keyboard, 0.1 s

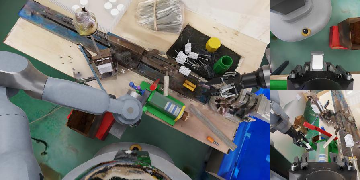R 257 790 224, -79 61 -2, 36 49 80, 55. L -17 993 140, 3 100 4, -86 0 52, 36. Camera 1044, 0 96 27, 100 0 0

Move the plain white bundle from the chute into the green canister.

R> w1 L> x21
